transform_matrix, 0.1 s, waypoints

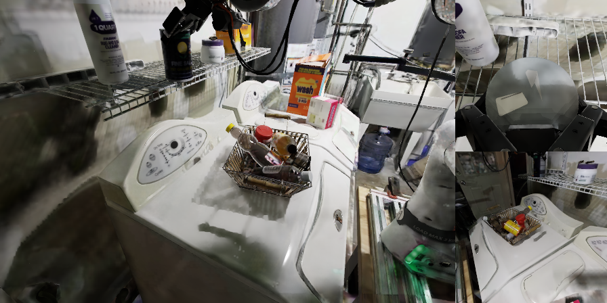R 777 59 415, 70 5 -71, 7 -100 0, 89. Camera 324 606 479, 37 -76 -53, -89 -45 3
matrix: 0.707 0.071 0.704 0.777 0.053 -0.997 0.047 0.059 0.705 0.004 -0.709 0.415; gripper: 0.089

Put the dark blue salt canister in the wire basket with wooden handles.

matrix: 0.709 0.079 0.701 0.776 0.054 -0.997 0.058 0.059 0.703 -0.004 -0.711 0.415; gripper: 0.049
